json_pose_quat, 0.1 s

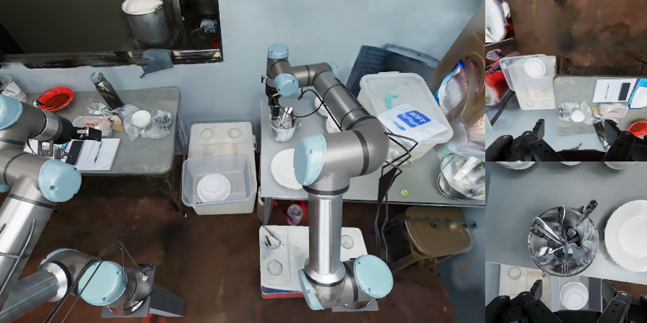R 699 -163 182, -1 0 -100, -100 -8 1, 87. L 382 461 424, 48 2 -88, 1 100 3, 88. Camera -133 -27 1054, 55 0 -84, -2 -100 -2
{"right": {"position": [0.699, -0.163, 0.182], "rotation": [0.003, 0.734, -0.679, 0.000], "gripper": 0.087}, "left": {"position": [0.382, 0.461, 0.424], "rotation": [0.246, 0.006, 0.969, 0.012], "gripper": 0.088}}

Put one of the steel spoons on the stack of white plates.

{"right": {"position": [0.697, -0.179, 0.183], "rotation": [0.030, 0.600, -0.799, -0.009], "gripper": 0.071}}
